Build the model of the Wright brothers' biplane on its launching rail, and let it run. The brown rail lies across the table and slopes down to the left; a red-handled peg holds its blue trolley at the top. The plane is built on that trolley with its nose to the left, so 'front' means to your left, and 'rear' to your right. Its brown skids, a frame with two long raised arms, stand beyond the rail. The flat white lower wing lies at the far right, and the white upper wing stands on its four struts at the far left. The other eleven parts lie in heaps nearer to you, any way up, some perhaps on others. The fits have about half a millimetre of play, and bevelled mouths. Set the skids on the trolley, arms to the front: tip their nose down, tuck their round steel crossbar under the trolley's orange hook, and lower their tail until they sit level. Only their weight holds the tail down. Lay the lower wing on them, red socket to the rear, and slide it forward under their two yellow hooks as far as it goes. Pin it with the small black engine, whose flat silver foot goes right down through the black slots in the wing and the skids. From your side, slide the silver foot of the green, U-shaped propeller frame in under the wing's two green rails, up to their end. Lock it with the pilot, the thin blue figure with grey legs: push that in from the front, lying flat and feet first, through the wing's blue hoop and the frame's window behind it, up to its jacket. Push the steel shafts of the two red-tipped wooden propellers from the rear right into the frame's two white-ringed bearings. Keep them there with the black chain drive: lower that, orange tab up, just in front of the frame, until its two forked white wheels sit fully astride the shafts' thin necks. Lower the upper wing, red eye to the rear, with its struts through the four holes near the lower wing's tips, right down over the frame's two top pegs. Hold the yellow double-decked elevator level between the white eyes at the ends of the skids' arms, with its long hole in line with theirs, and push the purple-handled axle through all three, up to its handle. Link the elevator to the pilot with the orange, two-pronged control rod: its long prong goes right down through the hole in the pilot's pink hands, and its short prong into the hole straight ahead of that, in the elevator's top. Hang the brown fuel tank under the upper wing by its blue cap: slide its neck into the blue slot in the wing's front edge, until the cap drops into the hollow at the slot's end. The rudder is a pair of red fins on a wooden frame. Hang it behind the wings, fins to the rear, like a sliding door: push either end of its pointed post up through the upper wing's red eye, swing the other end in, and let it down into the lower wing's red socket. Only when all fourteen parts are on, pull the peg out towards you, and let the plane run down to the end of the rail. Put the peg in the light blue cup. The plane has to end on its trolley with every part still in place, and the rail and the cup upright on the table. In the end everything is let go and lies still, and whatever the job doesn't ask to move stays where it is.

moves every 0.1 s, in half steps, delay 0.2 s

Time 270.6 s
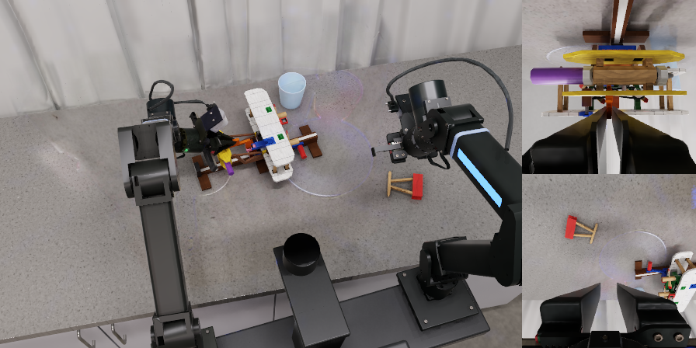C559 R574729396493591540401500483021 L485760426582548530466499594006

R531538522490516496500 L500502500500500500508
R552564533484526492511 L487490495
R567580537482532492511 L473478492
R575598536482534492510 L453464485
R574606532484534492505 L442452480
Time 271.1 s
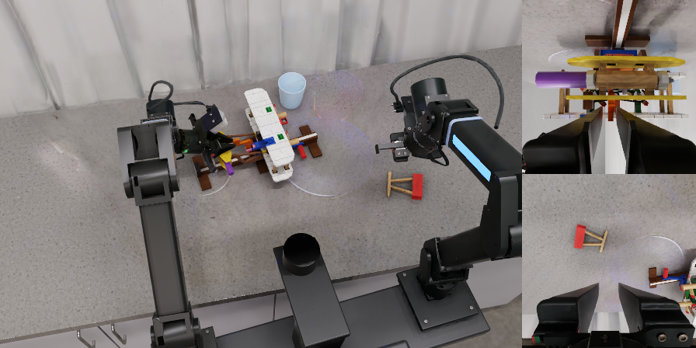C559 R581738400501595531400503494028 L484761425581550530466500594015

R564614530486528493500 L425434466496492500500
R556616527489522494500 L413424451487482501500
R541604526497514497500 L404426435476472505500
R530594525501508497500 L404436425469464508500
R517574519 L410446412463456511500
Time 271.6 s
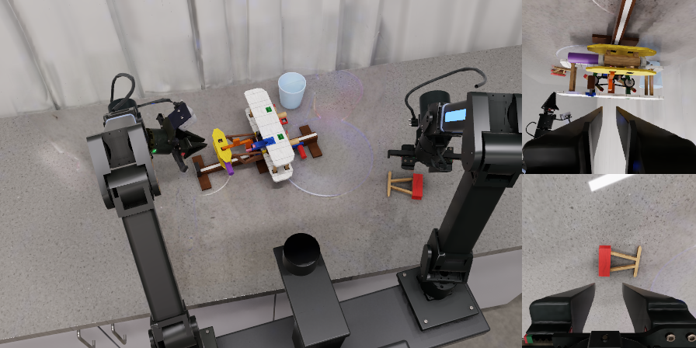C559 R596766406511598515402509516036 L466749417577554534457505590015

R509560511 L413450408461450510500
R505532507 L417458402459442510500
R503512501 L420464394457436511500
R502504499 L424470393458430513500
R500504496 L425474392460426512500
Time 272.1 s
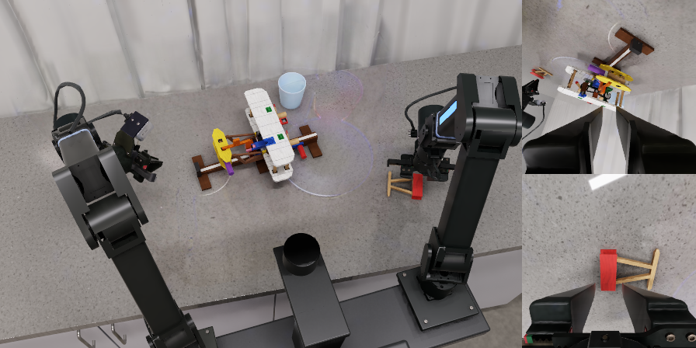C559 R600779409512598516402510518036 L444737394556572540425523562015

R500504496 L430480393464422513500
R500504496 L435482395469418513500
R500504494 L437484400475416512500
R500502496 L439484404478416515500
L439484408483416518500
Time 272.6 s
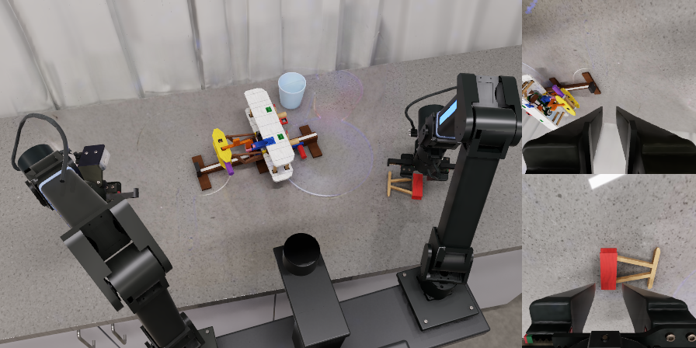C559 R600779409513598516402510518036 L428732367521590538403523499015

L440482412486414519500
L444480421493418520500
L447476429498424520500
L454476445501438519500
L459476458503450518500
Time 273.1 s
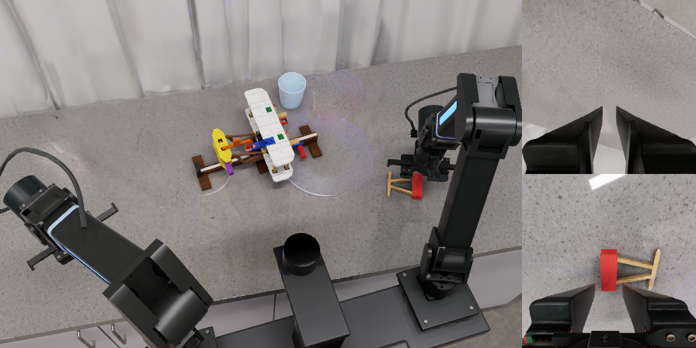C559 R600780409513598516402510518036 L415729345486596526422505437015

L475484480505472511500
L486488497505488507500
L492492506504496505500
L492492507504498505500
L492492507
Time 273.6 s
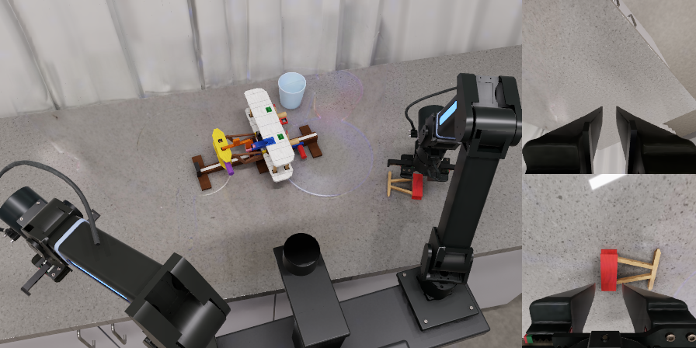C559 R600780409513598516402510518036 L410727337472594518442499419015

L494492507
L496492506
L497494503
L499496503
L498496501
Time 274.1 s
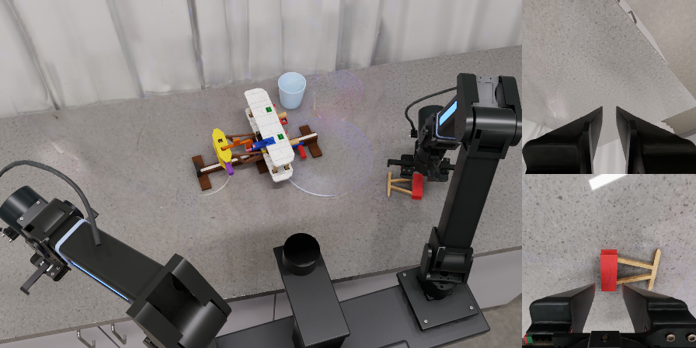C559 R600780409513598516402510518036 L409726338470594519443499418015

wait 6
R500512500
R501524502
R504530505
R506530508
R505526511
R503520514
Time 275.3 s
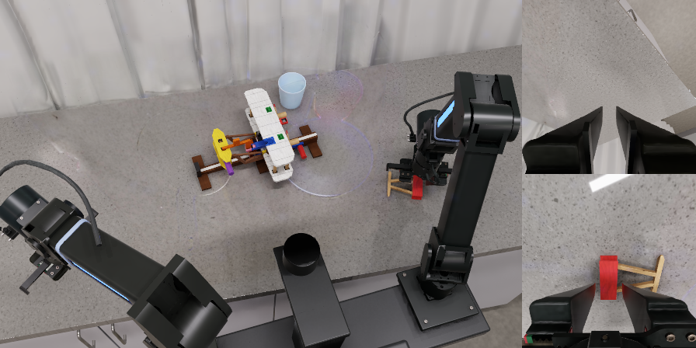C559 R600784408513598514402510518036 L409726338470593520443499418015

R503510512
R501502508
R500500506
R500500504
R500500504503500501465
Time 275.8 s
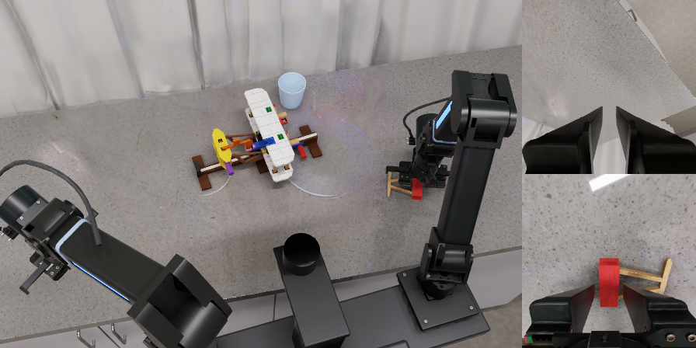C559 R601788409513598515402510518036 L409726338470593520443499418015

R500498504503500501465
R499500503500500500477
R498500501500500500478
R498500501500500500478
R498486501
R498472501
R500456500
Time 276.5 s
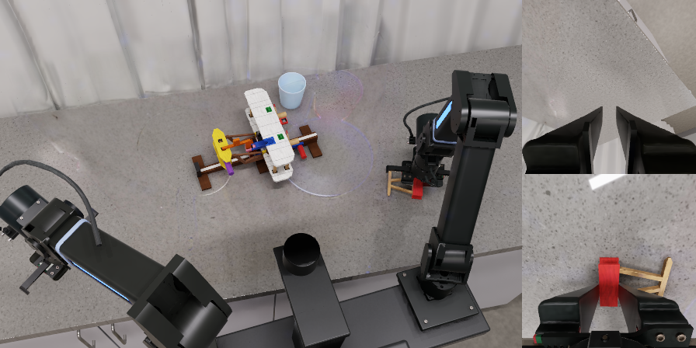C559 R601788410513598515402510518024 L409726338470593520443499418015

R499448498
R499466498
R499488498
hold
hold
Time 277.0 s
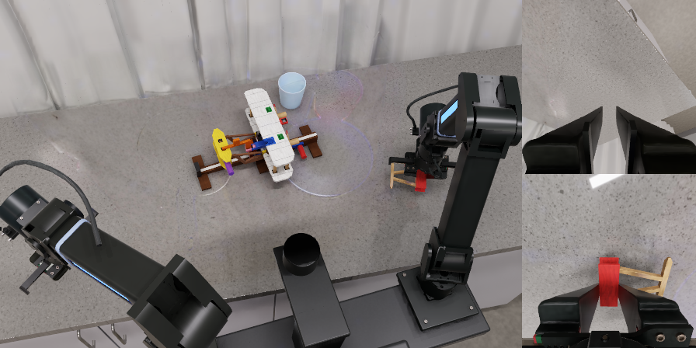C559 R601779410513598516402510518024 L409726338470593520443499418015

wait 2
R475488502501492508490 L512498525503508492500
R452476505503484514490 L524494548505516485500
R415462509506472526490 L544490581509526475500
R392456512506464530490 L555486598511532469500
R374450515506458536490 L570482612512536465507
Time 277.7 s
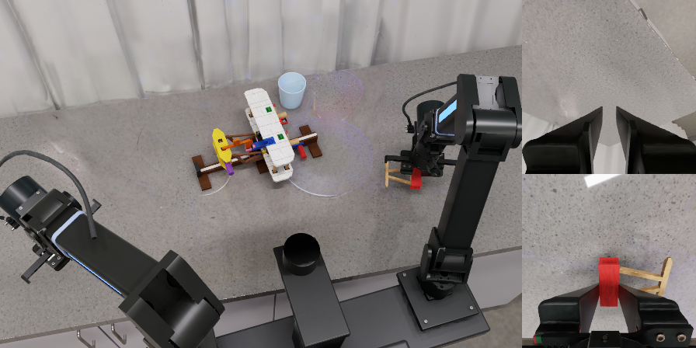C559 R595776411507598518401504512024 L412724344477594524437504423015

R369446519509454537490 L575482614509536464507
R368442520509454537490 L581484614507534465508
R368440520511454537490 L584486610505532465500
R367440518511454537490 L590488608505532465506
R366438516511454537490 L593490605503532466500
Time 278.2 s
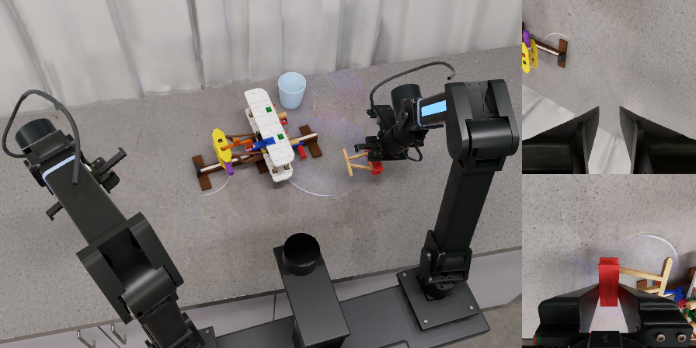C559 R566764415473594521405478479024 L427719372510593535422529445023

R365438514511456537490 L599496598502530467505
R368442511510456535490 L603500594500530468500
R376446510509458533490 L607504588500528468500
R384450507508460531490 L612508584499528470500
R404460503509468527490 L617514575497526471500
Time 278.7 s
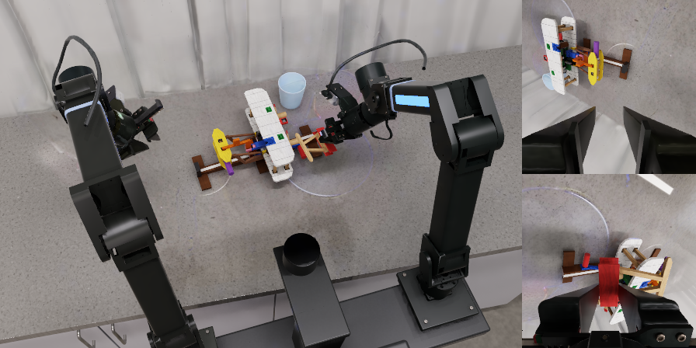C559 R534750420443581514427458446024 L449717398541585532420551467030

R420468500507474523490 L619520570498526473500
R456480503505484513490 L623528562496526474500
R482490503503492507490 L624532555496524474500
R496496502 L626540543495524476500
L625542537495522478500
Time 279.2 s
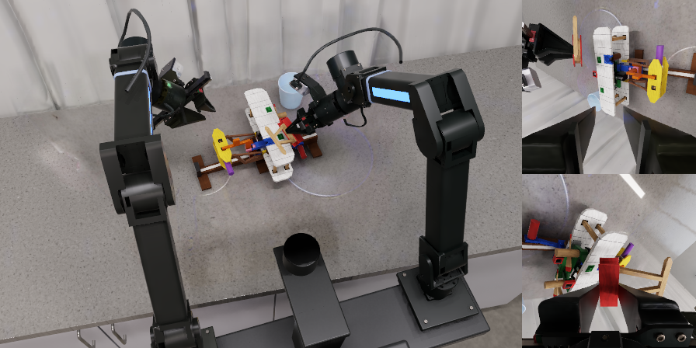C559 R516743421429571505447451431024 L477720417564574521427567484030

R497496499 L608546527496516484500
R497496499 L594548518495512487500
L566544514497506493500
L547544509
L524530505
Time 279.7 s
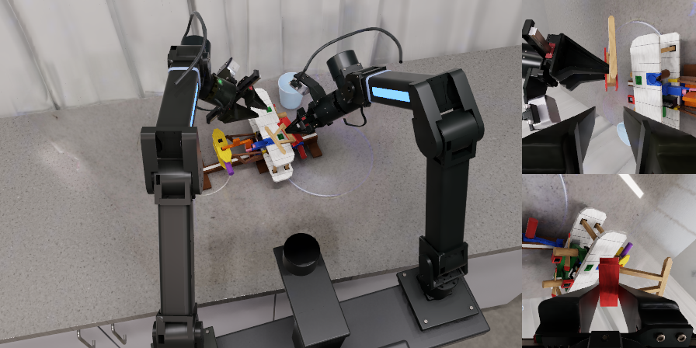C559 R516742421429570504448450431024 L504729424575566509435575493030

L507520501
L500514500
L499516498
L501516497
L499514498
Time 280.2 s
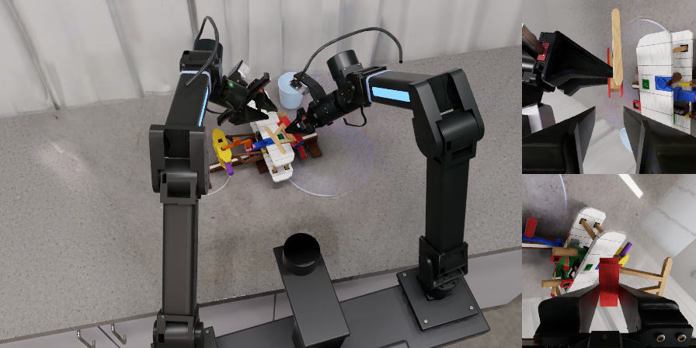C559 R516742421428570504448450431024 L508732425576565509436576494030

L499512498
L501508497
L499504498
hold
hold
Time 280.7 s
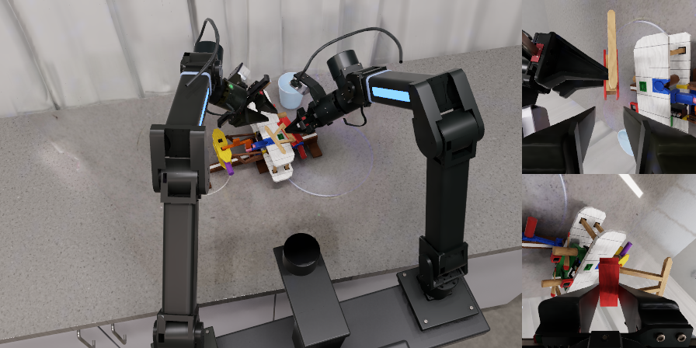C559 R516742421428569504448450430024 L508733425576565508436576493030

hold
L509508501
L516516502497500499500
L523520504
L528520504
L526516505
L521514504
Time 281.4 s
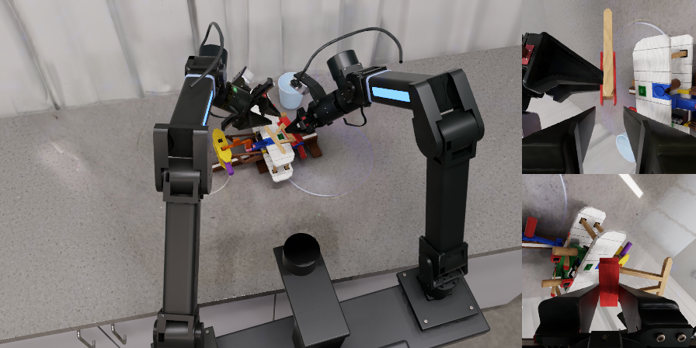C559 R516742421428569504448450430024 L511737425576565507436576492030

L510510503
L503504503
hold
hold
L499500503501500502471
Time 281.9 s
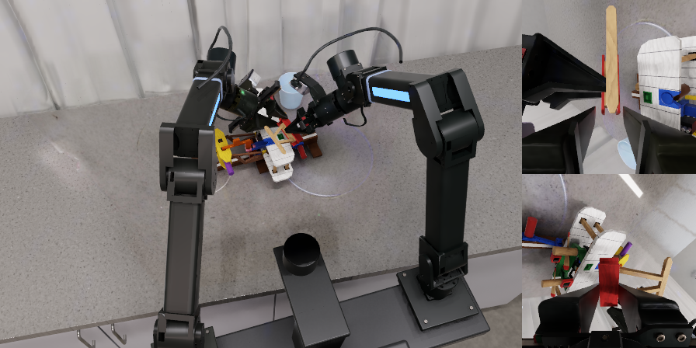C559 R516742421428569504448450430024 L514739425576564507436577492030

L499500503501500502471
L501498502500500500482
L500498500500500500482
L500498500500500500482
hold
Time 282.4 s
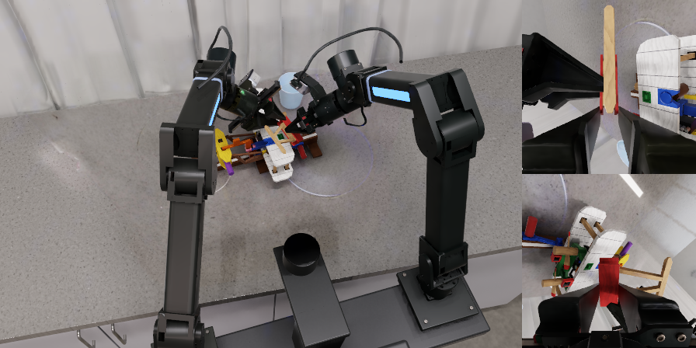C559 R516742421428569504448450430024 L514739426576565507436576491019

hold
hold
hold
R500502500500500500514
R500502500500500500508
R500500500500500500506
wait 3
R513490501
R523478499
R540462497
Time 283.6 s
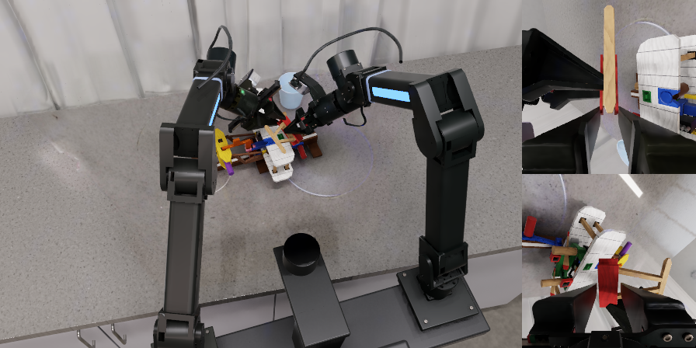C559 R516742421428569504448450430032 L514739426576565507436576492019

R548452495499500498500
R577448481500512485500 L511496511513506501490
R600448465500524474500 L522490523528514499490
R618466451501538461500 L542488539548526502490
R625484442501546454500 L555490549562532503490
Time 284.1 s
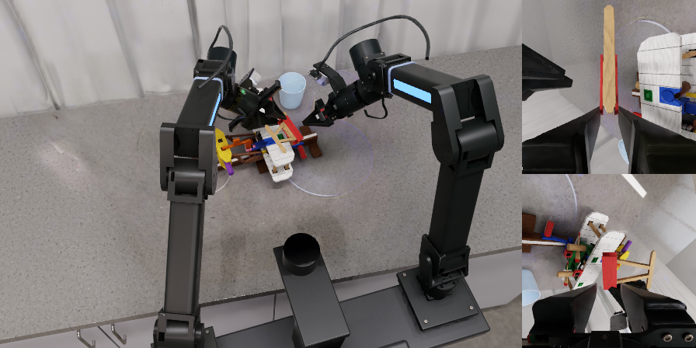C559 R529732419432573508442453433032 L515738427576564508436576496019

R628496437501552454500 L565498553571536503490
R628502437503556455500 L569506558575538504490
R618506441505554459500 L571520557580538504490
R609506444508550462500 L570528555580538506490
R591506454507542469500 L569540552582536505490
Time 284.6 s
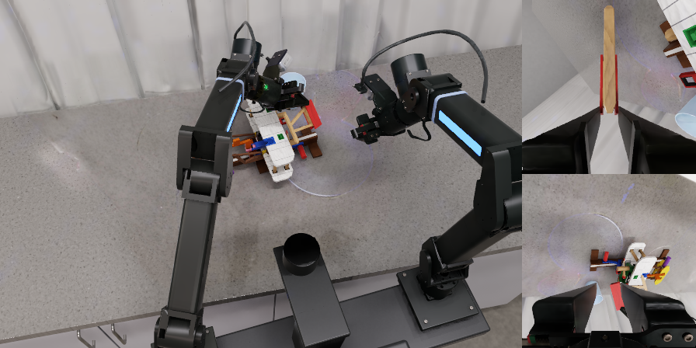C559 R557728405466589530411480458032 L529738438580558518442565548019

R577506462507536475500 L566550544582536505490
R545502479505522485500 L546566533580534506490
R521500493501512493500 L529578523578532507490
R509498501 L483554507559524506490
R504498500 L444530495536514505490
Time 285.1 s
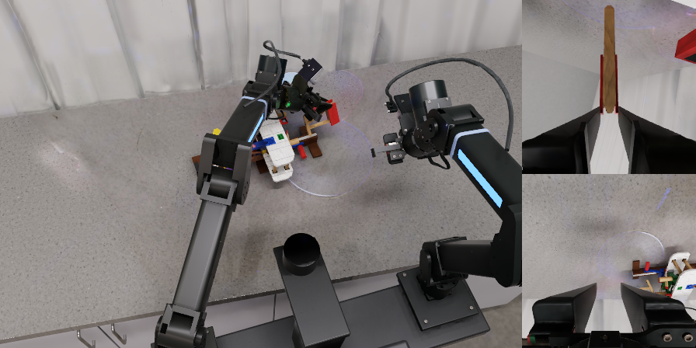C559 R573729396492591540402500481032 L545753447585546527464514592019

R504498500 L432498493520506502490
R504496500 L441474498515502500490
R504498500 L471482497506502500490
L496490495
L505494496
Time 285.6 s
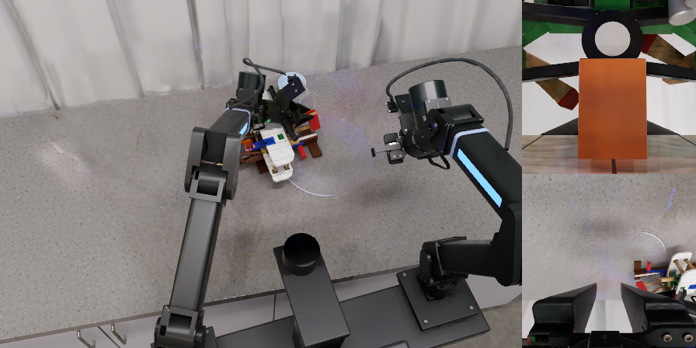C559 R574729396493591540402500483032 L532757445585544529468499595019

L503494497
L503494497
L503494497
L502494499
L502496499
hold
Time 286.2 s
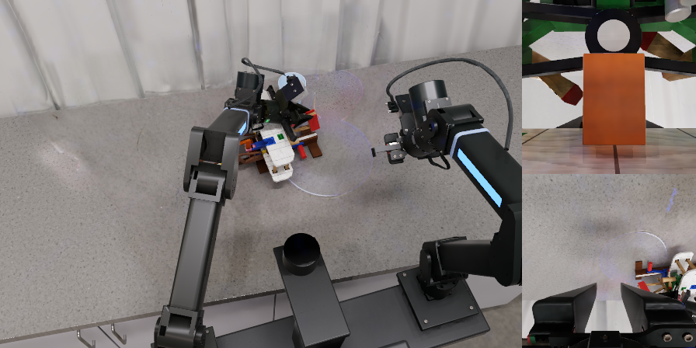C559 R574729396493591540401500483032 L533757444585544528469499595019

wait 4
L498494501
L496490502
L494488500
L492486501499498503490
L492486501
L492486501500498504490
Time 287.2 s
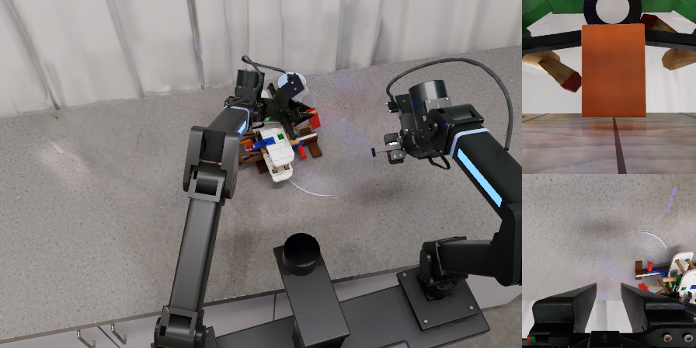C559 R574729396493591540401500483032 L533755444586544528469499595019

L496486500
L496494502
L498502501
L498504501
L498504501
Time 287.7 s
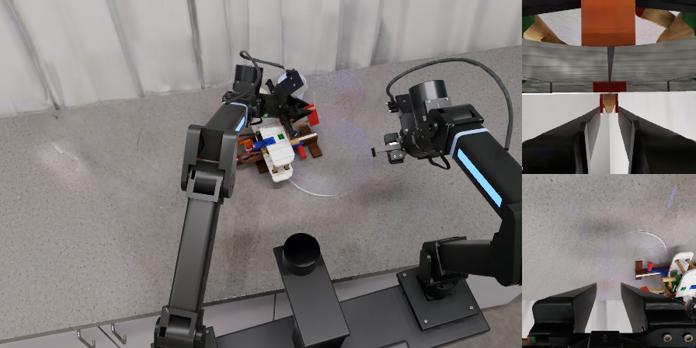C559 R574729396493591540401500483032 L532752444585545528469498595019

L498504501
L498504501
L498504501
hold
hold
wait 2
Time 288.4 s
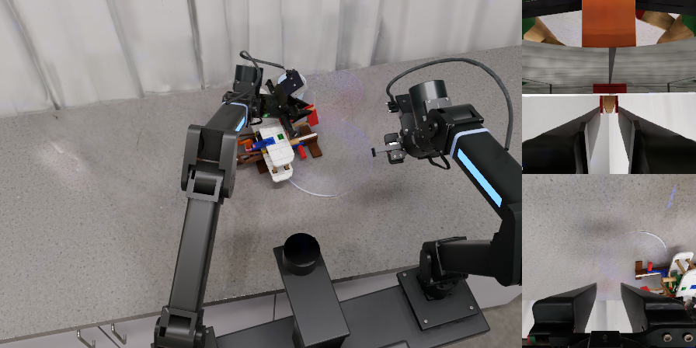C559 R574729396493591540401500483032 L531752444584545529469498595019

L501508502
L503514501500502496490
L507522501
L509528501
L506518500
L504508500
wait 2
